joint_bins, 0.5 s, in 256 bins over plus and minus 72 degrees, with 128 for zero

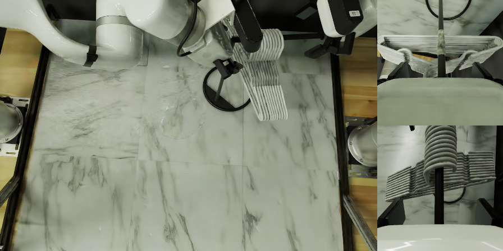R joints -46 -55 -29 33 66 -66, 143 -246 334, -9 57 -82, 99 17 0, 89. L joints 9 6 -72 16 32 -24, 114 -93 306, 23 -53 -81, 93 37 2, 89. Camera -277 -21 968, 30 1 -95, 6 -100 1

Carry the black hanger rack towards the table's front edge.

128 128 128 128 127 127 53 128 128 128 128 128 128 54
